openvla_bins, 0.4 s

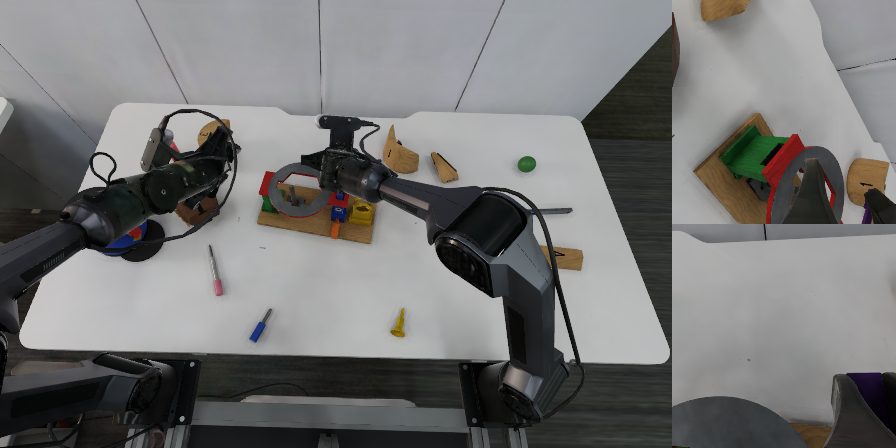R 13 -150 771, 3 -28 96, 100 7 -1, 19. L -210 -121 652, 20 -37 91, 53 -74 -41, 56. Camera 765, 2 -44 -90

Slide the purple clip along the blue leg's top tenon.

131 127 137 132 133 139 0 128 128 128 128 128 128 144
